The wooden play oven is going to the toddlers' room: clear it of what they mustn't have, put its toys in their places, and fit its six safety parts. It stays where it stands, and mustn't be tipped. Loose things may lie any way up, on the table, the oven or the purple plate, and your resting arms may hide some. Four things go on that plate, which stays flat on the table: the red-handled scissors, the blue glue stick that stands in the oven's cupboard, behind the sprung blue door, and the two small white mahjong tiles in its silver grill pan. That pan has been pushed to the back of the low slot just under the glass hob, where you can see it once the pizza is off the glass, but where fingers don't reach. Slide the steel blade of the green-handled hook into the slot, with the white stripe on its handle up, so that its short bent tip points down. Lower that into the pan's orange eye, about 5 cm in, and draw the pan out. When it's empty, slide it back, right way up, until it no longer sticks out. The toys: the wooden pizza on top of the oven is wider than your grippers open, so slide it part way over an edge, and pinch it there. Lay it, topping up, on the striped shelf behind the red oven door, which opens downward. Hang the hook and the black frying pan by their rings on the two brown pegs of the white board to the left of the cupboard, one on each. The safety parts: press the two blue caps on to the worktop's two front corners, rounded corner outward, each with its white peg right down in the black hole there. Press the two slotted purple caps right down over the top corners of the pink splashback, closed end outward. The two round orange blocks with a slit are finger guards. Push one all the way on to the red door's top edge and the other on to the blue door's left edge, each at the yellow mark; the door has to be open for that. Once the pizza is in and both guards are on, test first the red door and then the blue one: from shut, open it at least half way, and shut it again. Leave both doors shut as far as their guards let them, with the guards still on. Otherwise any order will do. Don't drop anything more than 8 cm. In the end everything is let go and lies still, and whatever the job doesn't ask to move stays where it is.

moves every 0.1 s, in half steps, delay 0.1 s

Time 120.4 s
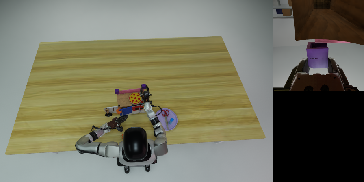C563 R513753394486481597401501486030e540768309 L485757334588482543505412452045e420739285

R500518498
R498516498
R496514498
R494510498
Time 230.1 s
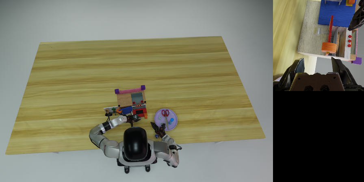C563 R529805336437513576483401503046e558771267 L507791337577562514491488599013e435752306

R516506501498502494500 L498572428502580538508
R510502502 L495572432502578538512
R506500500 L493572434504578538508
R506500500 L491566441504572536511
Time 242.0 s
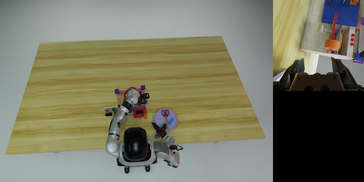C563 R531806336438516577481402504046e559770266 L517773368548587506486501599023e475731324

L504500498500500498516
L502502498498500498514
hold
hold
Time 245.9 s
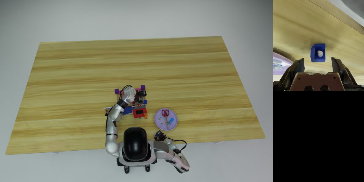C563 R538822317460576551421499439046e568758259 L511761367548587507485501599038e468725325

R496514502
R498506502
R500500502502500500484
R498498504502500500484
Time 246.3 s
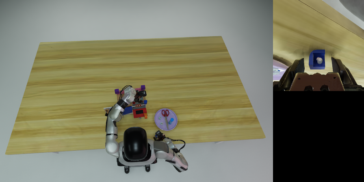C563 R538824317460577550421499439041e567760260 L511761367548587507485501599038e468725325

R498498504502500500491
R498498504
R498498504
R498498502
R498498502500500500467
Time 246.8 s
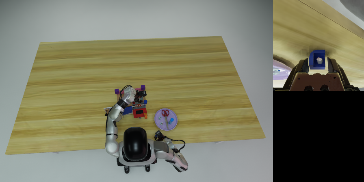C563 R538824317460577551421499439032e567760260 L511761367548587507485501599038e468725325

R498498502500500500467
R500500500500500500476
R500500500500500502476
R500500500500502500476
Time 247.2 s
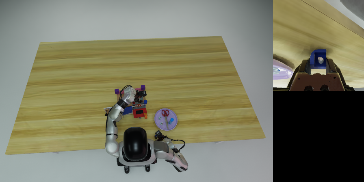C563 R537824317460577551421500439024e567760260 L511761367548587507485501599038e468725325

hold
hold
hold
hold
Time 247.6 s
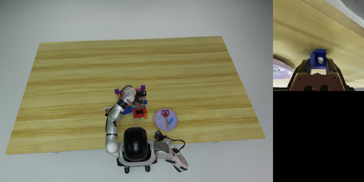C563 R537824317461577551421500439024e568759260 L511761367548587507485501599038e466726325

R500484500 L498502494508504500500
R500468500 L497504488514510499500
R484436507512486505490 L495508474530526497500
R467416514522474507490 L498510464542538498500
R445402523538454510490 L498510454556550497500
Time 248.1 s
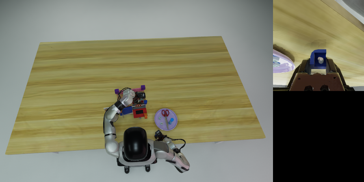C563 R535816317457574551425502434024e570756260 L508763364549586514496487599038e458729324

R428398531548442510490 L503508448564556497500
R431404529552432509490 L501504446570560495500
R437410525550428504490 L505502444570562495500
R447420521546426500490 L503506444570562495500
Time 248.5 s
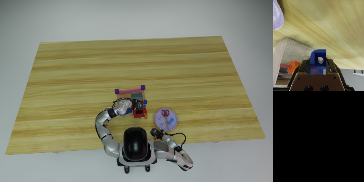C563 R524800321433557548454519413024e573752264 L506766355557577527525452584038e443736318

R455428520544426496490 L503508442570562495500
R461434518540428494490 L501508442570560495500
R463438514538428494490 L501508440570562497500
R467446510534436494490 L501510438568562497500
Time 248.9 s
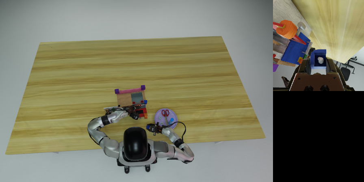C563 R515787325417548528495543410024e575752274 L505768346569563535547424545038e432739309

R474454509530442495490 L497512438568562497500
R480464507524454495490 L497514438566560497500
R484468507520462497490 L495516438566560499500
R490478506514474499490 L497518440560554499505
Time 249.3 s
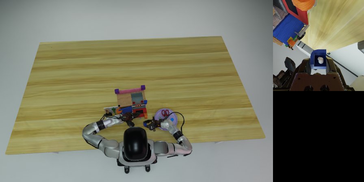C563 R511780326413548509524557422024e575753284 L504769337582548532552415494038e426739302

R494482508510482500490 L497520442554550499505
R498488506506490500490 L505522446542538500500
R500490506 L510526450532530500500
R502492506 L516524461518518499500
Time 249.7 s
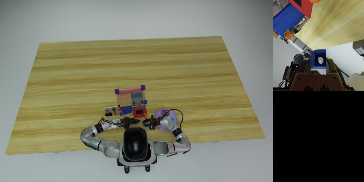C563 R510779326413549503531560426024e574754287 L504773328589540523546422458042e425740298

R502490508 L517522471508508498500
R502490508 L513514481
R500492506 L505510488
R502496506 L500504492
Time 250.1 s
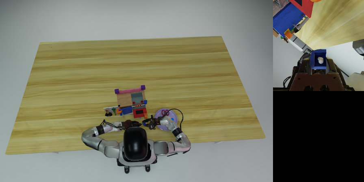C563 R510778326412548503530560426024e574754288 L506775326590539521544424453042e425743298

R502496504 L500504492
L500504492
L500504494
L500502494
